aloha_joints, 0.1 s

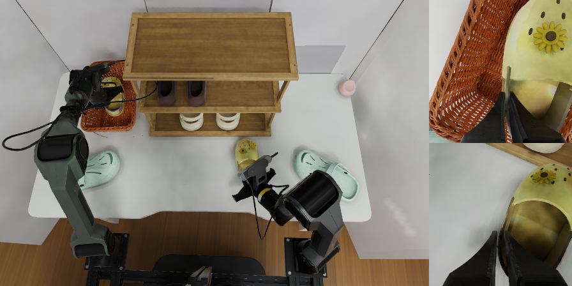R joints 40 110 -11 3 -52 2, 245 -111 39, 57 45 -68, 60 -80 -3, 7. L joints 5 122 -96 8 56 -26, 467 386 116, 17 13 -98, 49 -87 -3, 5. Camera -25 -31 1021, 37 2 -93, 4 -100 -1
[0.088, 2.132, -1.681, 0.139, 0.972, -0.448, 0.05, 0.698, 1.922, -0.195, 0.060, -0.906, 0.041, 0.07]

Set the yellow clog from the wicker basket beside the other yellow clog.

[0.082, 2.101, -1.719, 0.127, 0.998, -0.456, 0.00, 0.692, 1.948, -0.210, 0.040, -0.920, 0.049, 0.32]
